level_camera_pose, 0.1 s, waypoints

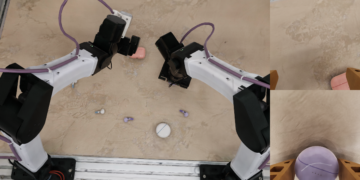R 149 788 305, 7 99 15, 93 -1 -36, 49. L -39 723 446, 24 66 71, 94 4 -35, 82. Camera 802, 1 95 31, 100 -1 0
R537697326507599515593499464049 L490681361524566571594504465082

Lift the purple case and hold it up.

R538697326507599516593499463044 L490681361524568569594502465083
